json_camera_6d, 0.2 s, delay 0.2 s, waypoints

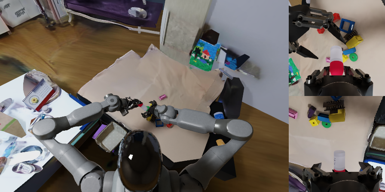R 6 87 1186, -43 -6 90, -59 78 -23, 96. L -31 62 1203, 54 5 84, -70 57 43, 34. Camera 1265, 0 -57 -82
{"right": {"position": [0.006, 0.087, 1.186], "rotation": [0.684, 0.628, 0.371, -0.589, 0.776, -0.228], "gripper": 0.096}, "left": {"position": [-0.031, 0.062, 1.203], "rotation": [0.458, 0.820, -0.344, -0.702, 0.571, 0.425], "gripper": 0.034}}

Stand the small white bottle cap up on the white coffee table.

{"right": {"position": [0.009, 0.088, 1.183], "rotation": [0.683, 0.630, 0.369, -0.589, 0.775, -0.231], "gripper": 0.096}, "left": {"position": [-0.033, 0.062, 1.207], "rotation": [0.461, 0.817, -0.346, -0.703, 0.574, 0.419], "gripper": 0.000}}
